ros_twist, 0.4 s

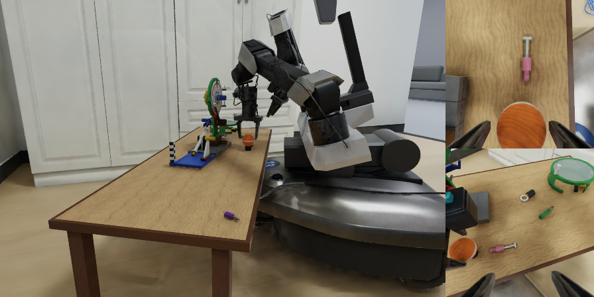R 136 -182 439, 48 -12 -87, -25 -97 0, 58. L 219 -82 358, 0 0 -100, -100 0 0, 60. Camera 76 1048 600, 21 -95 -25, -98 -21 0

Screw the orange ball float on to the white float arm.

right_twist: {linear: {x: 0.000, y: 0.000, z: 0.000}, angular: {x: 0.00, y: 0.00, z: 0.00}}
right_gripper: {position: 0.058}
left_twist: {linear: {x: -0.001, y: 0.003, z: -0.019}, angular: {x: -0.01, y: -0.01, z: -0.01}}
left_gripper: {position: 0.020}
